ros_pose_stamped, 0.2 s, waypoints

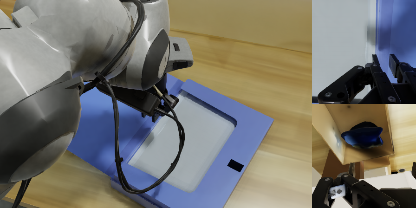R 347 -361 376, 45 2 -89, -1 100 1, 87. L 428 242 96, 0 -2 -100, -2 100 -2, 22. Camera -78 -110 954, 50 33 -80, 55 -83 0
right_pose: {position: {x: 0.3469, y: -0.3610, z: 0.3756}, orientation: {x: -0.005, y: 0.973, z: 0.007, w: 0.230}}
right_gripper: {position: 0.0873}
left_pose: {position: {x: 0.4281, y: 0.2418, z: 0.0964}, orientation: {x: 0.010, y: -1.000, z: 0.012, w: 0.001}}
left_gripper: {position: 0.0223}

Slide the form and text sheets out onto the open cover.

left_pose: {position: {x: 0.4296, y: 0.2330, z: 0.0952}, orientation: {x: 0.010, y: -1.000, z: 0.008, w: -0.002}}
left_gripper: {position: 0.0229}
